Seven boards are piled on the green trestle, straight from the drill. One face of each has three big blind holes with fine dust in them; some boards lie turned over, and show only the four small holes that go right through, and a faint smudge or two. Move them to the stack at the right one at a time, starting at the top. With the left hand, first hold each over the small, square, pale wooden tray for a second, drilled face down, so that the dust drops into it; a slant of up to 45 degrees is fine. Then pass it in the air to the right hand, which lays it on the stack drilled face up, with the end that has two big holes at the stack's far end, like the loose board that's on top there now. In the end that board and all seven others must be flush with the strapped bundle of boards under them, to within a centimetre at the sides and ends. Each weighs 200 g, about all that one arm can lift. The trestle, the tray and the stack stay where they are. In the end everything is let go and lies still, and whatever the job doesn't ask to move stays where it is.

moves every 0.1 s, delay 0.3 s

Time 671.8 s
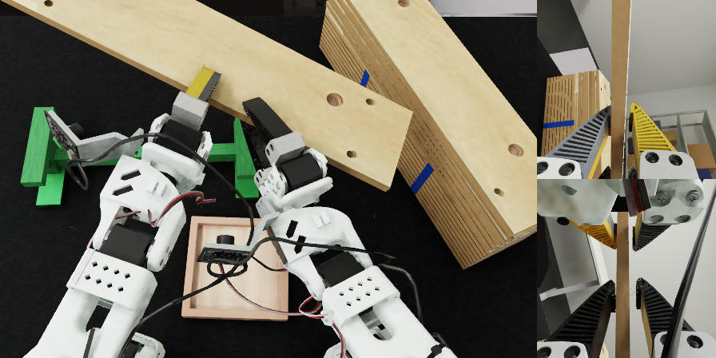C565 R500591312455487588521402496008 L491588317530502595520402495013

R501495500 L492509489497498501500
R506496502502503500493 L491507486497498501500
R511498505502506499493 L490507486496497501500
R525502511501513498493 L494507492496498501500
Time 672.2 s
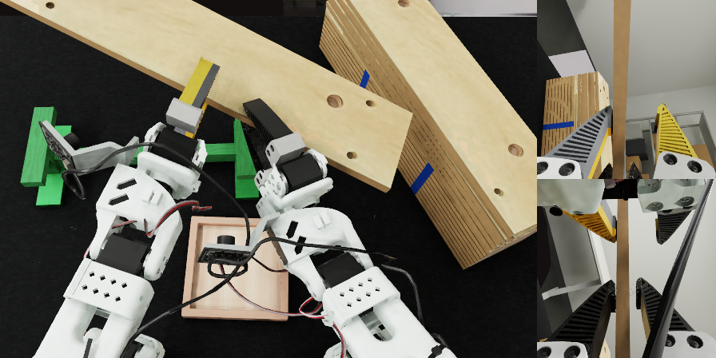C565 R500592312455488588520402497008 L489589315529500596520402494027

R534500514502517497493 L499514501493500502500
R547500515502522496493 L501518504492500502500
R554501515502525494493 L501517504492500502500
R558502510502526493493 L501516504492500502500
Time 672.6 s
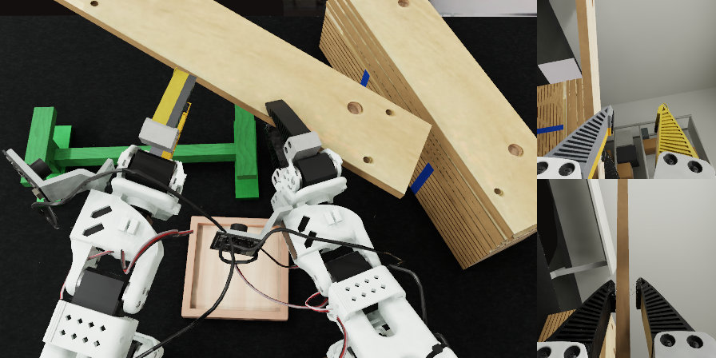C565 R507596315466495594518402502008 L486584310526492596518402487027

R557502506501525493493 L501515504493500502500
R550500502501522494493 L501511503494500501500
R543500499501518495493 L500507501496500501500
R528493499505512495493 L500504501
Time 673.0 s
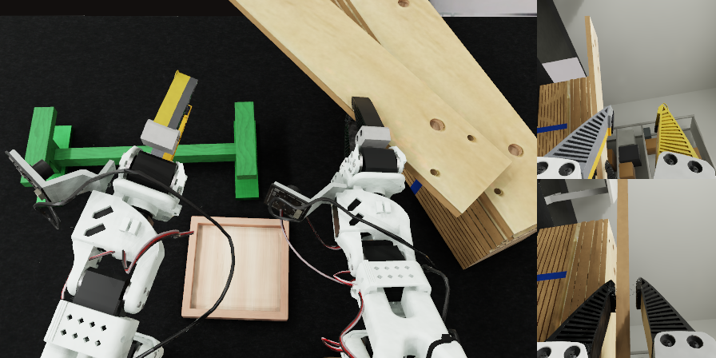C565 R529602320501504600511401504008 L486585310526494596518402489027

R517490500506507495493 L500503501
R506488502506502496493
R502487502506501496493
R500486502506500496493
